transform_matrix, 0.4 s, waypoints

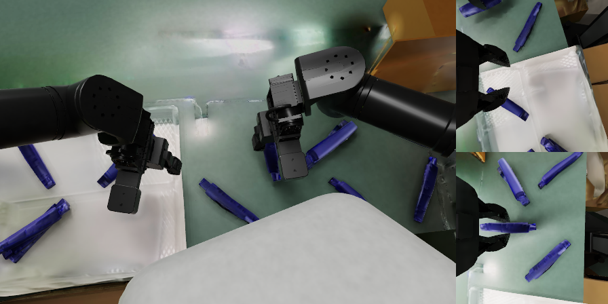R 399 -116 49, 0 0 -100, -2 100 0, 32. L 375 154 61, 0 0 -100, 29 96 0, 58. Camera 144 21 869, 30 -4 -95, -13 -99 0
right matrix: -1.000 -0.019 0.001 0.399 -0.019 1.000 0.003 -0.116 -0.001 0.003 -1.000 0.049; gripper: 0.032
left matrix: -0.957 0.291 -0.002 0.375 0.291 0.957 -0.004 0.154 0.001 -0.004 -1.000 0.061; gripper: 0.058

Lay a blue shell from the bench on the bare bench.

right matrix: -0.943 -0.332 0.004 0.376 -0.332 0.943 0.004 -0.097 -0.006 0.003 -1.000 0.053; gripper: 0.000
left matrix: -0.862 0.507 0.004 0.400 0.507 0.862 -0.001 0.194 -0.004 0.002 -1.000 0.065
